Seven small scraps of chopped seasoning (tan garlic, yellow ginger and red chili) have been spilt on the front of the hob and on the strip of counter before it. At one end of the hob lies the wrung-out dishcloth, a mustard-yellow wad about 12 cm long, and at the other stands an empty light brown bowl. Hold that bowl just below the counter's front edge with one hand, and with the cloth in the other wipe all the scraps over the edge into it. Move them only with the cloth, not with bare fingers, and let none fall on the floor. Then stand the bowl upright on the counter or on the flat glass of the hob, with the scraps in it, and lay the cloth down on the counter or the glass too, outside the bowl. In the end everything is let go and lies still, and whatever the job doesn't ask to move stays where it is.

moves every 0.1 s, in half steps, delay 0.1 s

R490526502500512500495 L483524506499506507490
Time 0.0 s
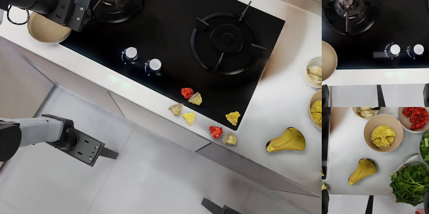C576 R609626263521587544590501456098 L452628340523588541588499453098

R481550507500522500495 L467550509496512515490
R476568509500532500500 L453570513497518521495
R480560514505538496494 L448568516500522524490
R488554517510544493494 L449562519504526527490
R491554518510548493500 L448558522506528526494
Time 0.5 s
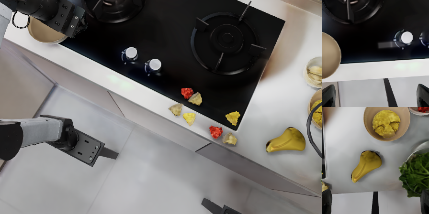C576 R603640263523590537584500446090 L445641342517593533585504447082

R492554517512548492495 L448558522506528526490
R493554519512550492495 L444562522506528528490
R492556517512550492500 L446562521505528529494
R492556517512550492494 L445564524505528529489
R490558516512550492494 L446562525505528529490
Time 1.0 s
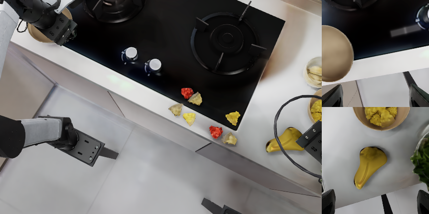C576 R597655265532590529570498428083 L435655344507595530575515435067

R490558516510550493500 L444566526502526528495
R490564516507550492494 L444570526500526529490
R490566516507550492494 L442572527500526529490
R491562513507548492500 L446568525499524527494
R496540511510538493500 L459546521501520522500
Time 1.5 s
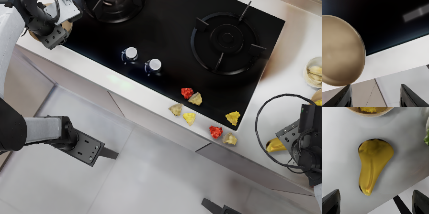C576 R591670267540590520550497414074 L425669347496596528562524425050

R500532509510534493494 L464536521502518519490
R501528506507528492494 L468532517501516517490
R497532504503524492500 L468536513499512516495
R496530502501522493500 L473534508497510512500
R500522500501518493500 L477528507499508512500
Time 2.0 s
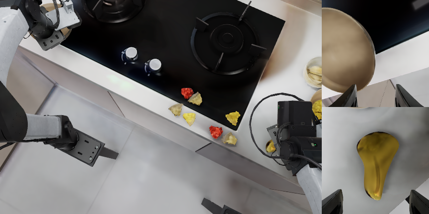C576 R589677269543589515535499406069 L420677350490595529551530420040

R502516499501516493500 L478522504498508510500
R503516496501514493500 L481522502497506508500
R500516496499512494500 L483522501497506508500
R500518496499510494500 L484522499496504506500
R502516495498510492500 L484522499496504506500
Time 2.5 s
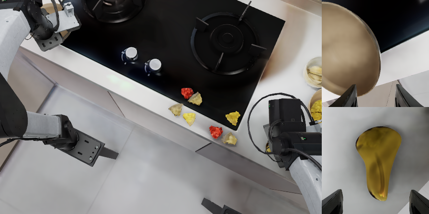C576 R588681270544589513527501404069 L417681352486594530546533418040

R504510494498508492500 L486516498496502506500
R506506493497506493500 L489512496
R507502492497504493500 L493508494
R507502492497502493500 L495508494
R507500492497502493500 L495508494
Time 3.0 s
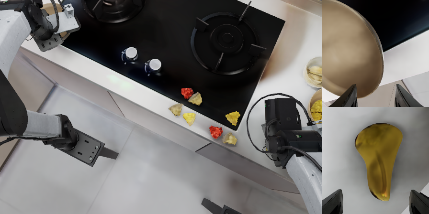C576 R587682270545589513525501403069 L415682352484594530545534417040

R507500492497502493500 L497508493
R506500493497500493500 L497506495
R503502492496500495500 L498504496
R501502493
R502502495
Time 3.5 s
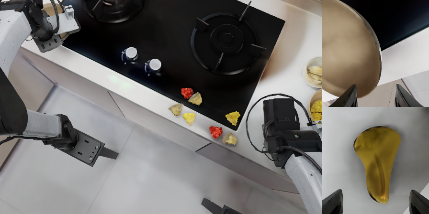C576 R588682270548587512524500403069 L415683352484594529544533417040

hold
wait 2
R499528498 L498522505
R499550498 L494540511
R500564500 L492552515
R499540512 L492534517
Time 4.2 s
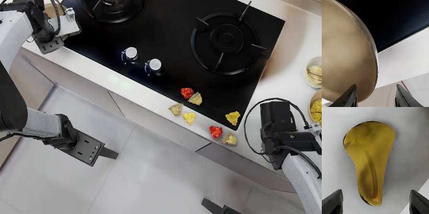C576 R588689266548587507524494403069 L414689351484595525545530416040

R499528521510500502500 L495520522508502498500
R498522523512500501500 L497514526508502498500
R500528518509500500500 L496518524506502499500
R500528513507500501500 L500520518
R499520516507500501500 L501518515
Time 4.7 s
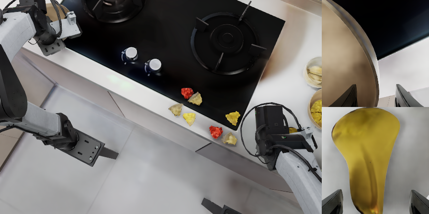C576 R588695267548587508524495403069 L413693353483595526545531416040

R499516516507500501500 L500514513505502497500
R499516516507500501500 L501512515
R499518512507500501500 L501512515
R499516512 L502512514
R499508512505500502495 L503508512504500498495
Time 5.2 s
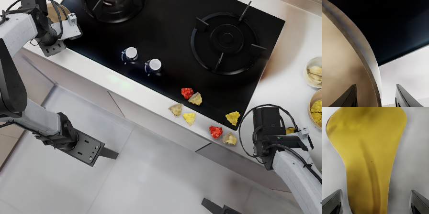C576 R588699267548587508524496403069 L412696354483595527544532416040

R498502514505500502495 L504504509504500498495
R499500512505500502492 L504500509504500498492
R499500512505500502492 L505500506504502498492
R498500510505500502492 L505500506504502498492
R498500510504500500492 L505500506504502498492
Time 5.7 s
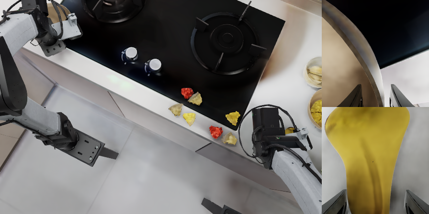C576 R588700268548587509524497403057 L412697355483595527544532416029

R499500507503500501492 L505498506503500496492
R498500505503500501492 L504498505503500496492
R499500503501500502492 L504500503501500497492
R499500503501500502492 L504500503502500499492
R498500501500500500492 L503500501500500500493
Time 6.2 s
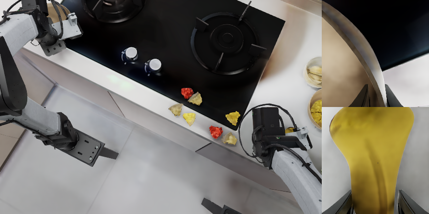C576 R588700268548587510524498403043 L412697356484594529544533417014

R498500501500500500492 L501500497499500498495
R498500501500500500492 L500500496498500501495
R498500501500500500492 L500500496498500501495
R498500501500500500492 L499502494498500501495
R498500501500500500495 L500502491496500500495
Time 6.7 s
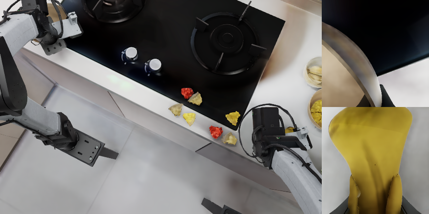C576 R588700269548587510524499403034 L412697357484594530544534417005

R498500501500498500495 L501502493496500500495
R498500501500498500492 L499502494497500499506
R498500501500498500495 L500502496
R500500500500498500495 L500502496
R500500500500500500495 L500502496
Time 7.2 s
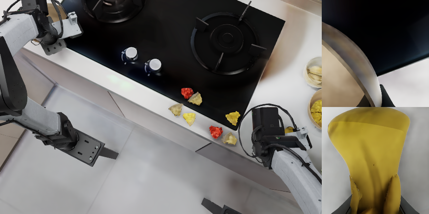C576 R588700269548587511524499403032 L412697357484594530544534417006

R500500500500500500506 L500500496
L500500496
L500502496
L500502496
hold
L500502496
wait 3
R500530500500500500540 L496502495498508501540
R500560500500500500540 L490502493498516501540
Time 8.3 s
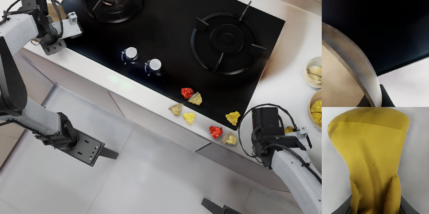C576 R588700269548587511524499403041 L412697356485594529544533416014

R499586498500500500540 L487496501503524501540
R500500500500500500528 L500500500500500500540
R500500500500500500519 L500500500500500500540
R500506504503500501506 L502494508503498501525
R500506500 L500494513505500502510
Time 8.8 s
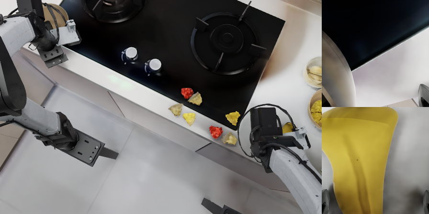C576 R589701269550586512523499403097 L411699351487596523542526413091

R501504497 L501496513
R500504496 L503498512
R500504496 L503498512
R500504496 L503498512
R488498508497486499500 L523504492504514500500
R474490521497472499500 L541510470504528500500
R472488524498470501500 L547514465504532500500
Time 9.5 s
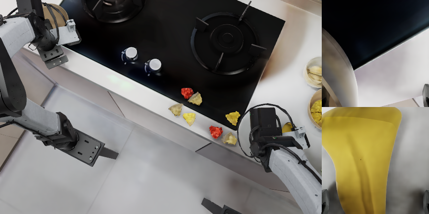C576 R587702270550586514528499404097 L412699350487596527539530413097

R469482532498464501500 L559522450499538498500
R465476538499460503500 L561530443496542497500
R465474538502462504500 L560532439492538497500
R464470546504460503500 L566542425487540495500
R463464553505456502500 L573550411482544495500
